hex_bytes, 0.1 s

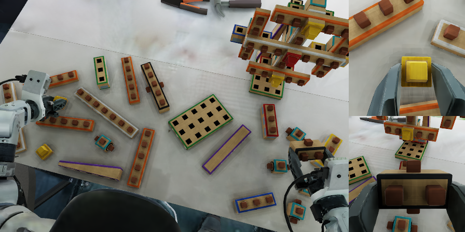R 288 544 141, -7 31 95, 100 0 7, 63. L -328 655 316, 19 77 60, 96 -3 -27, 31. Camera 687, 0 92 38, 100 0 0

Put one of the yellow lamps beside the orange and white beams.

800800800800800800B9D7E87E48108077F67EEFFF
